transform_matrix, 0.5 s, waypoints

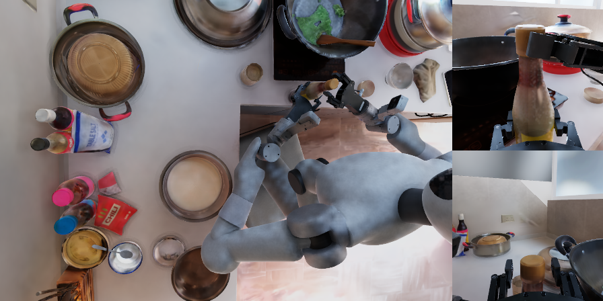R 322 -24 229, 67 70 24, 72 -70 3, 53. L 324 -16 126, 54 -84 -2, -84 -54 1, 52. Camera 331 461 898, -12 -17 -98, -31 -93 20
right matrix: -0.183 0.716 0.674 0.322 -0.151 -0.698 0.700 -0.024 0.972 0.026 0.236 0.229; gripper: 0.053
left matrix: 0.020 -0.843 0.538 0.324 -0.012 -0.538 -0.843 -0.016 1.000 0.011 -0.021 0.126; gripper: 0.052

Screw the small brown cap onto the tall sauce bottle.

right matrix: -0.157 0.795 0.586 0.316 -0.173 -0.606 0.776 -0.037 0.972 0.021 0.233 0.229; gripper: 0.054
left matrix: 0.020 -0.852 0.524 0.321 -0.013 -0.524 -0.852 -0.014 1.000 0.010 -0.022 0.127; gripper: 0.070
